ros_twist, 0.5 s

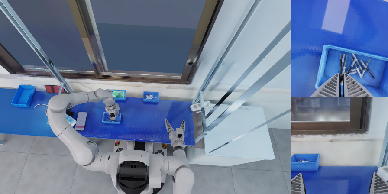R 349 -255 196, 92 1 -39, 0 -100 -2, 119. L 419 214 59, 1 0 -100, -24 97 0, 4. Camera -99 -42 1415, 46 1 -89, 5 -100 1

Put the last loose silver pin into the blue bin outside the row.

right_twist: {linear: {x: 0.000, y: 0.000, z: 0.000}, angular: {x: 0.00, y: 0.00, z: 0.00}}
right_gripper: {position: 0.119}
left_twist: {linear: {x: 0.001, y: -0.001, z: -0.021}, angular: {x: -0.01, y: 0.00, z: -0.01}}
left_gripper: {position: 0.019}
